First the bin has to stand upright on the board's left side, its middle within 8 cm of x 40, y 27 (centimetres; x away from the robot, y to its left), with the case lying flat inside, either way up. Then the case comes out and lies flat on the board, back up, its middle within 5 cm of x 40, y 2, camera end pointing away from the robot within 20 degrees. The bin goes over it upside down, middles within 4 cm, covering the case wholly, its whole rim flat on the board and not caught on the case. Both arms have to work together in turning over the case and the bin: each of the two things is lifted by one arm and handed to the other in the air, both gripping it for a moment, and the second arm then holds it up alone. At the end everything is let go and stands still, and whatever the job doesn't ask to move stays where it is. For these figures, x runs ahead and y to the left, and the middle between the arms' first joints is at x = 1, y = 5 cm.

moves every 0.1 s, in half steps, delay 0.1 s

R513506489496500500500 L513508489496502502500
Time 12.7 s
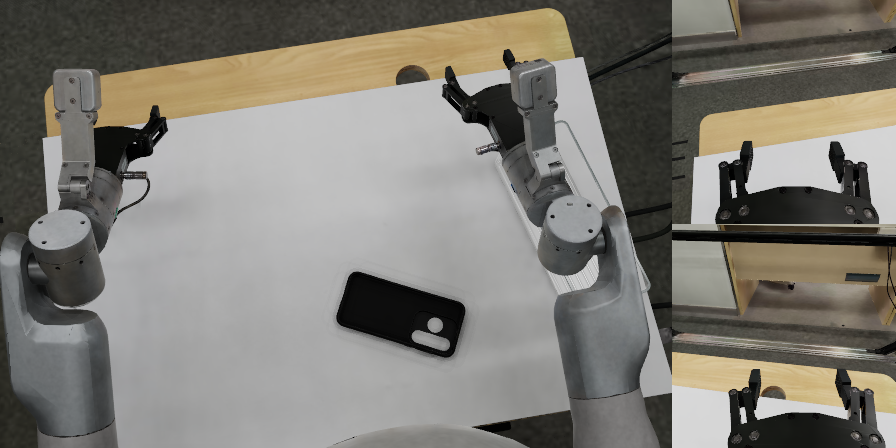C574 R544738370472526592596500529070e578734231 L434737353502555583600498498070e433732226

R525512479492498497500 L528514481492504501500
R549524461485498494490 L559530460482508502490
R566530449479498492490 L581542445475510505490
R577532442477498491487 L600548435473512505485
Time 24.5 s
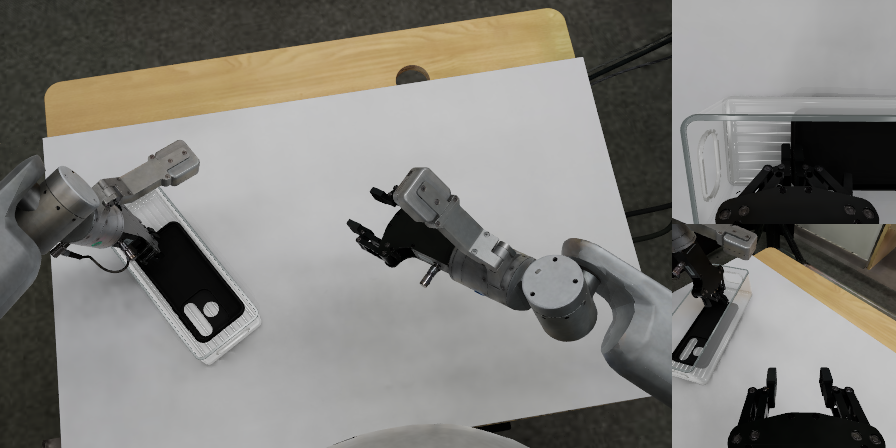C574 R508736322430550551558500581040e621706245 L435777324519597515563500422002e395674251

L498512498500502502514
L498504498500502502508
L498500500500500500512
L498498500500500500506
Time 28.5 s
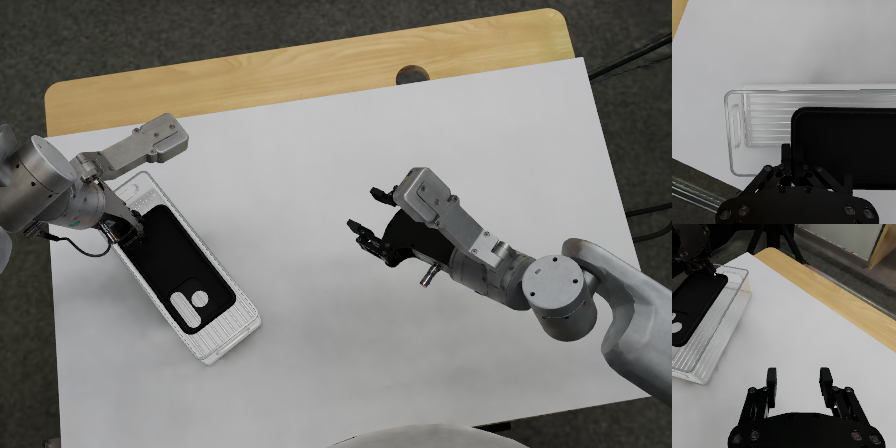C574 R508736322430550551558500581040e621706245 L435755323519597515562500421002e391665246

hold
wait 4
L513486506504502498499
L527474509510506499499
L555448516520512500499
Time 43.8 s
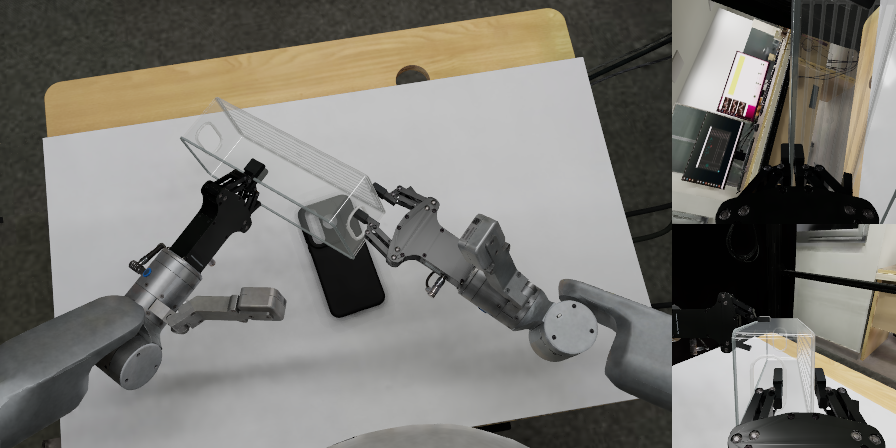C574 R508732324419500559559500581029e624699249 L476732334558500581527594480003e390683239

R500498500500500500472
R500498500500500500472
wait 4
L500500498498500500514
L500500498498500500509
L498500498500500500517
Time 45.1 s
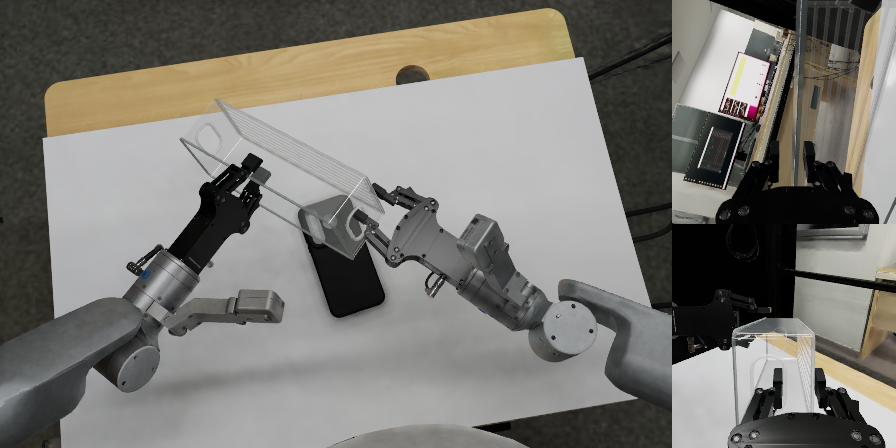C574 R508732323419500559559500581029e625699249 L475731333559499581528594481021e389682237

R499504488513502487490 L448504426
R499512474523504474490 L435502414
R500514464534506466490 L431496410
R499516458538508464490 L443498431
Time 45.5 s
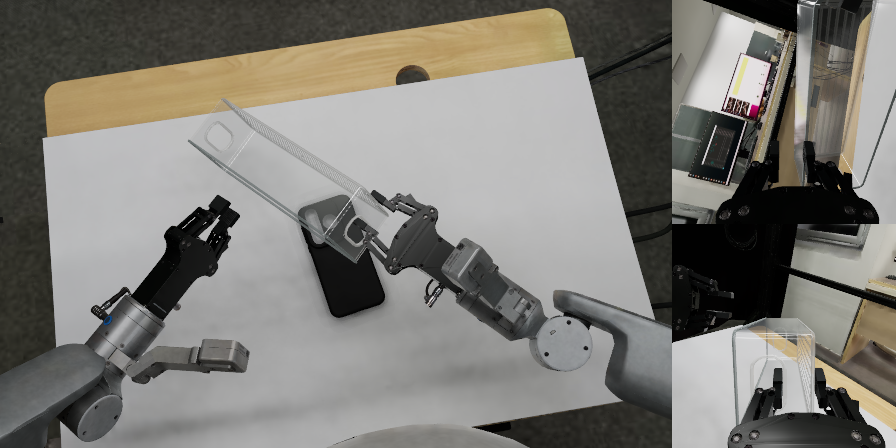C574 R508733319421503562559474577029e625698248 L464729315559499580527594481021e383677223

R501518458538508462490 L459500455
R499518456538508462490 L482502478
R499516458538508462490 L493504491
R499516456538508464490 L498504496
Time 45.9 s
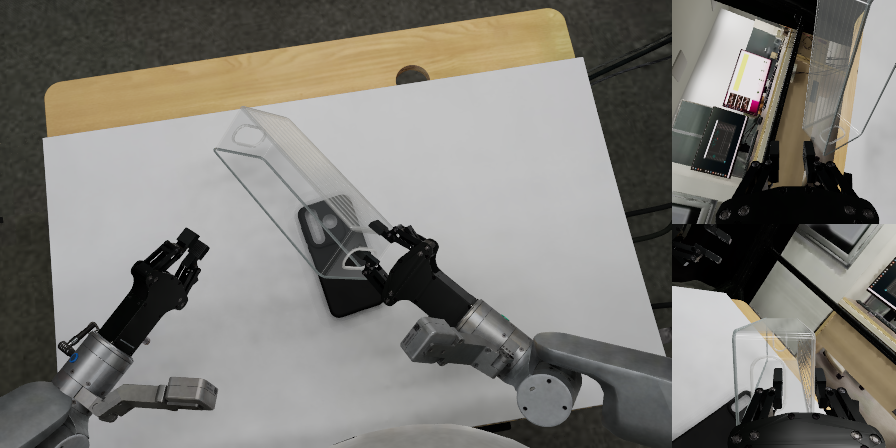C574 R508736312426505567552441562029e626698246 L459729310558500581527594481021e381674215

R499514456538508464490 L498504498
R497516455536508462490 L498506498
R497514457538508464490 L498506498
R496518459538506466490 L500506496
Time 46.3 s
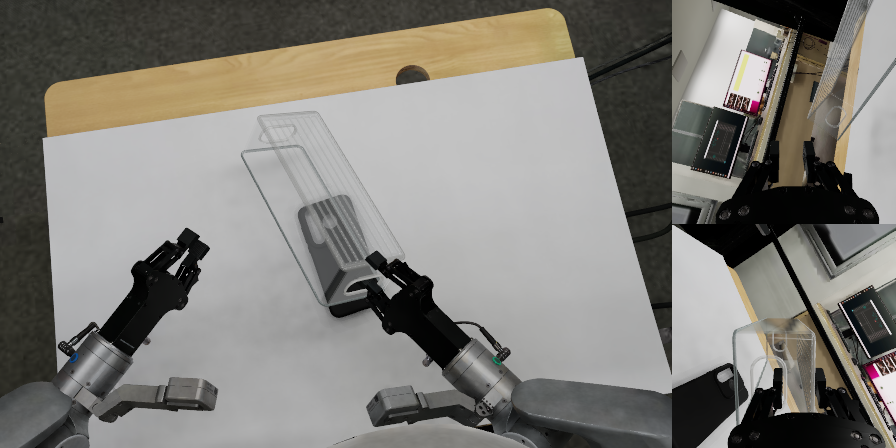C574 R508738303432504573530411533029e624702244 L459728310559500581527594481021e381674215

R498526462534506466490 L498506496
R500536466530508469490e482532480 L498506498
R500542468527506473490e478536479 L498506498
R501560476520506480490 L498506496
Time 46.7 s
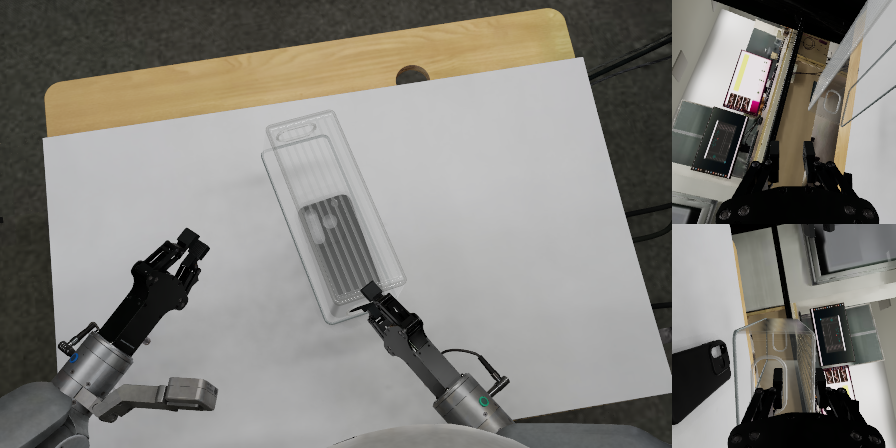C574 R508743297436501577511401512029e621707242 L459728310559499581527594481021e381674215

R500572482516504486490 L498506498
R499562488511502489490 L498506498
R499546490507502493490 L500506496
R501520494504500496490 L498506496
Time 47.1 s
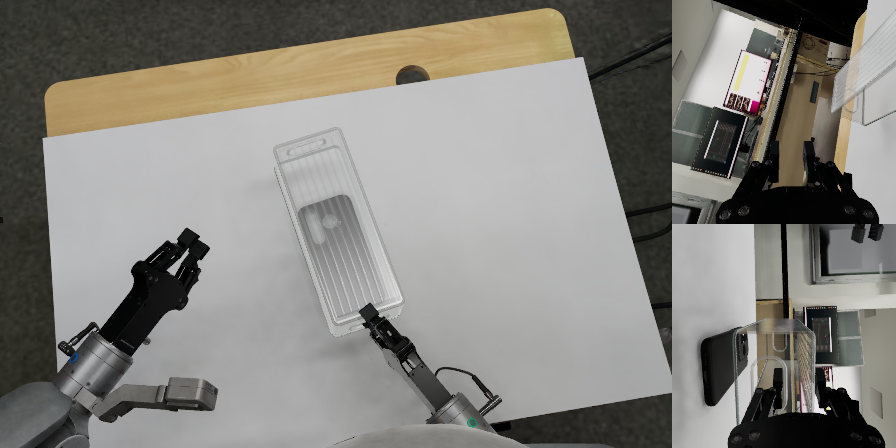C574 R508756294438500578502400502029e616713240 L459728310559499581527594481021e381674215

R498506496 L498506498
L498506498
L498506498
L498506498
L498506496
L500504498
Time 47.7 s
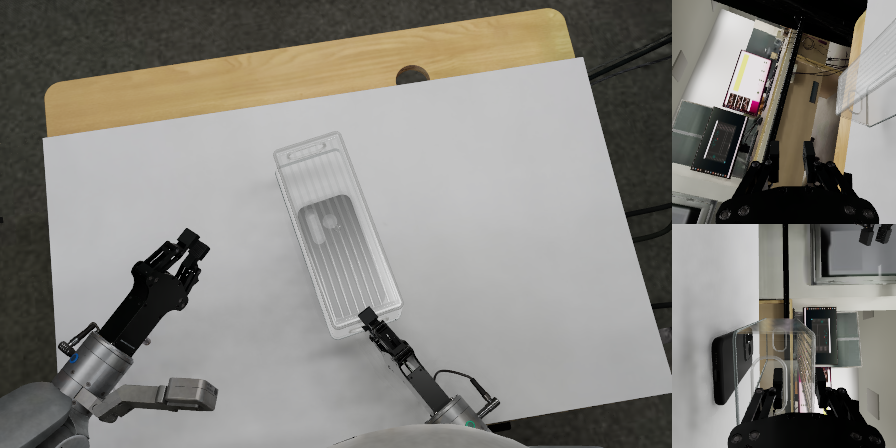C574 R508758294437500578501400501029e615714239 L459729310559500581527594481021e381674215

hold
hold
R504508498
R506516499498498500490
R506528499
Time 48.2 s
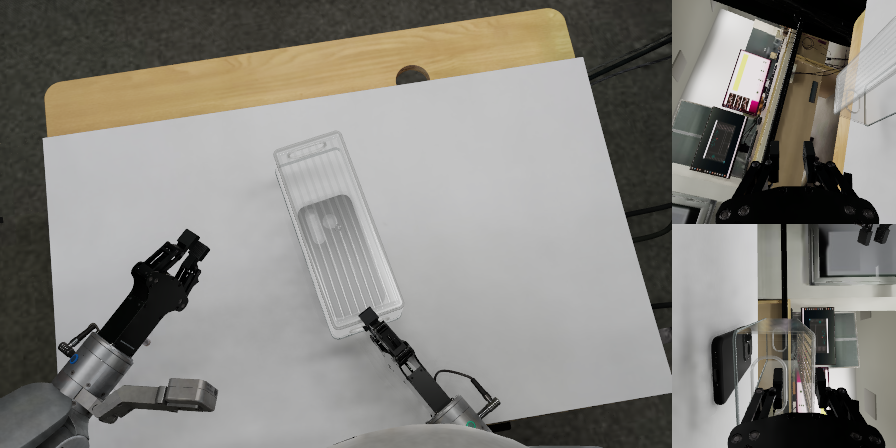C574 R508758293437500578501400500029e615714239 L459729310559500581527594480021e381674214

R504532500
R502528500
R500520500
R500516500
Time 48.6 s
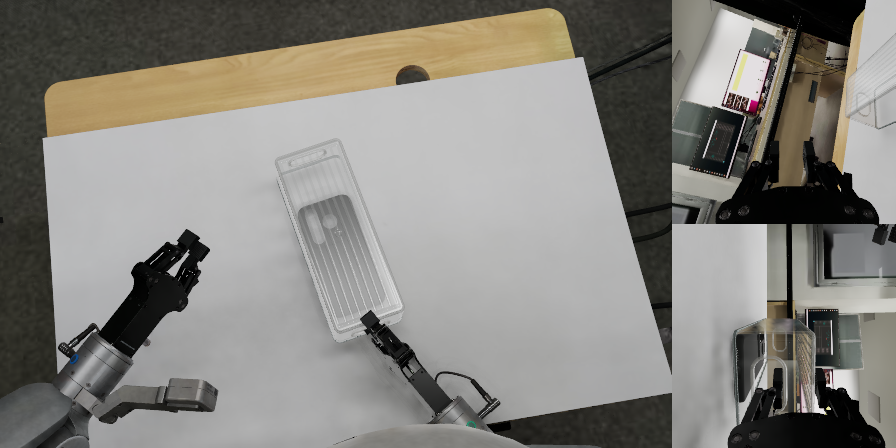C574 R509764293437500577500400501029e614716239 L459729310559500581527594480021e381674214

R500512500
R502508500
R502504500
R502504500498500500515
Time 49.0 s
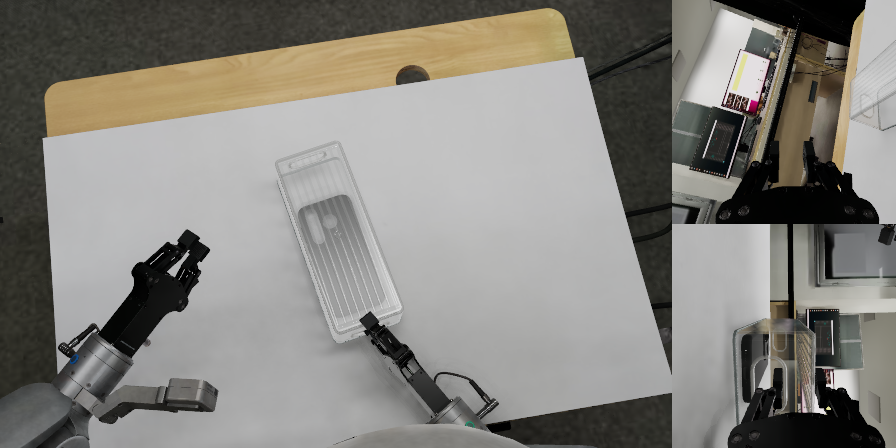C574 R509766293437500577500400501029e613716238 L459729310559500581527594480021e381674214

R502504500498500500515
R511504487498502500513
R523504474
R538494466
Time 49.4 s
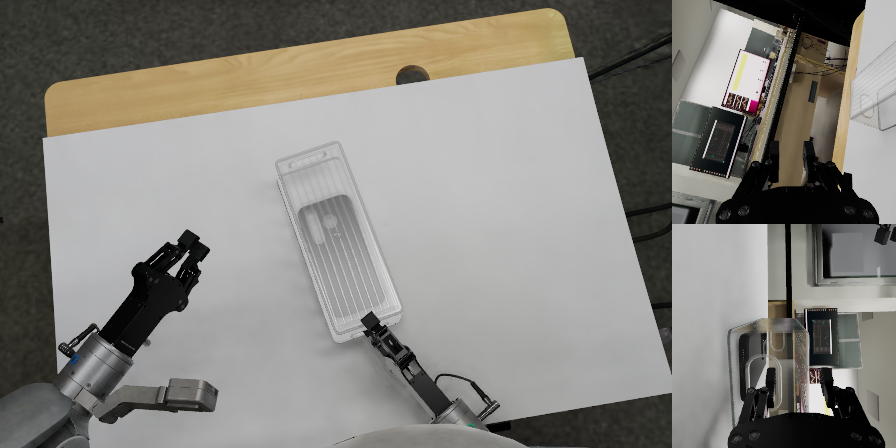C574 R510765291437499578501400500042e615715237 L459729310559500581527594480021e381674214

R546480465
R543472473
R536472480
R521486490
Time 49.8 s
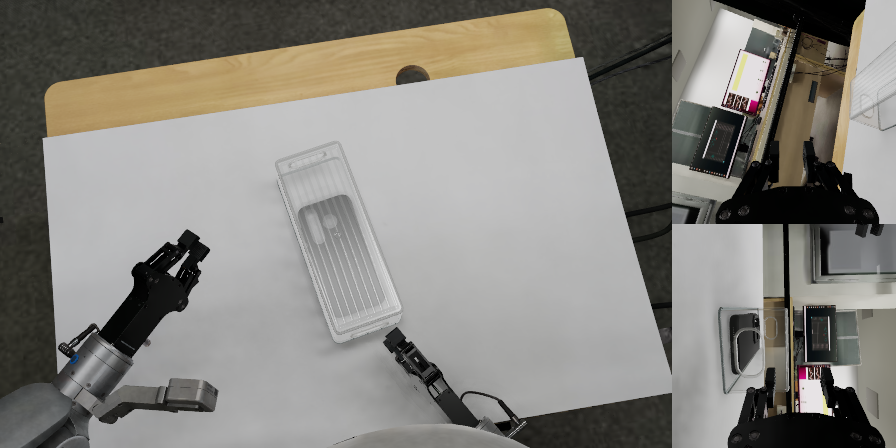C574 R518758287437500578501400500042e620710236 L459729310559500581527594480021e381674214

R509502495
R502506496
R502506496
R502506496
R502506496
R502506496
R502504498
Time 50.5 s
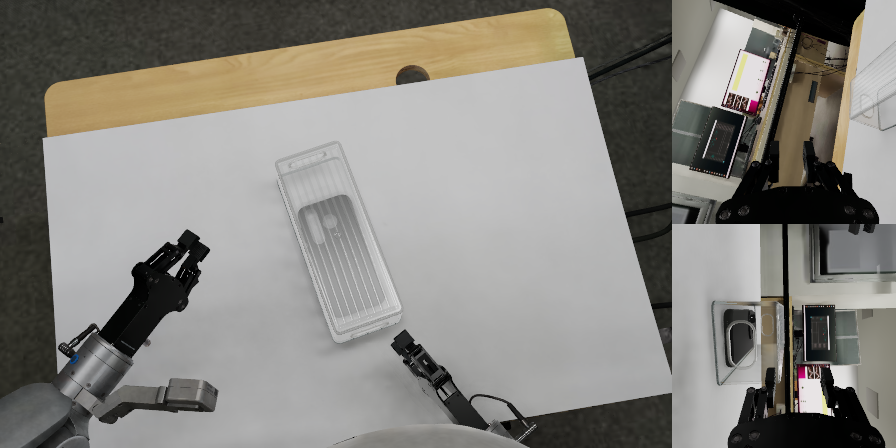C574 R519758286437500578501400501042e622708235 L459729310559500581527594480021e381674214

R502504500
hold
hold
hold
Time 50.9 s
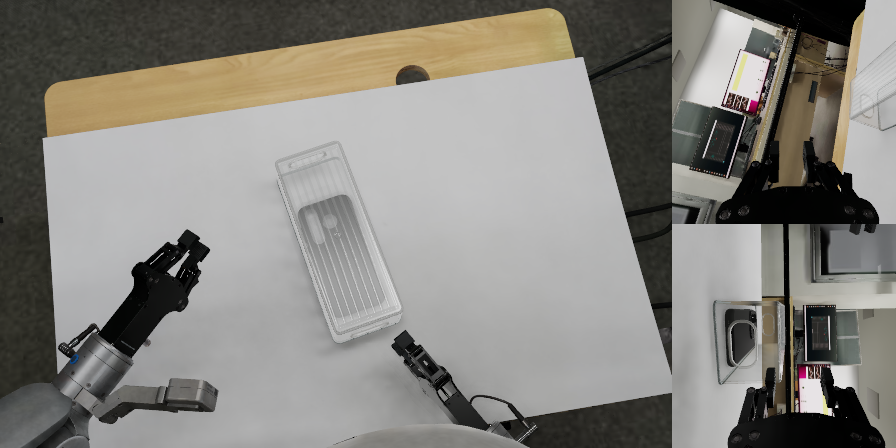C574 R519758286437500578501400501042e622708235 L459729310559500581527594480021e381674214

hold
hold
hold
hold
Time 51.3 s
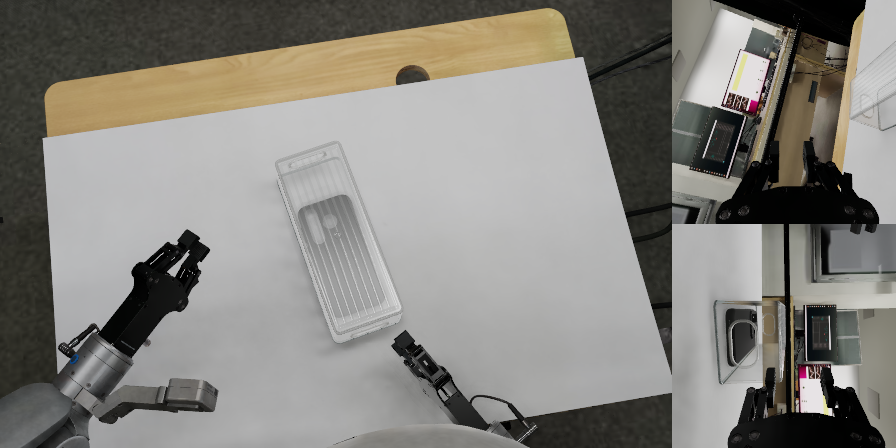C574 R519758286437501578500400501042e622708235 L459729310559500581527594480021e381674214

hold
hold
hold
hold
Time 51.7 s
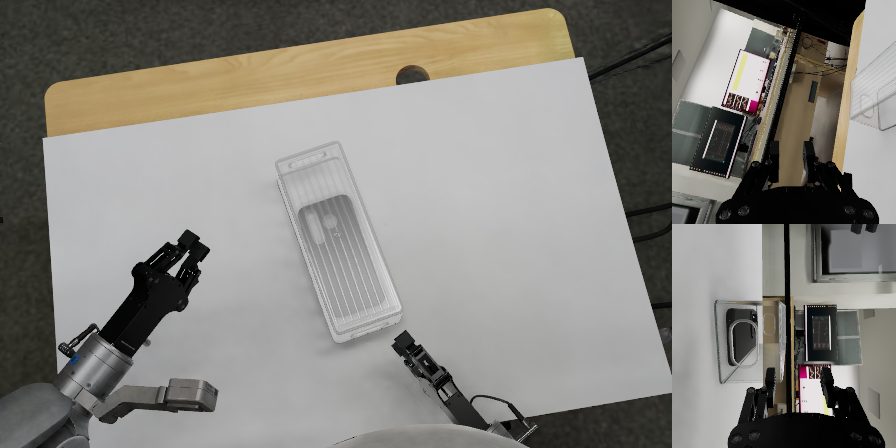C574 R519758286437501578500400501042e622708235 L459729310559500581527594480021e381674214

done
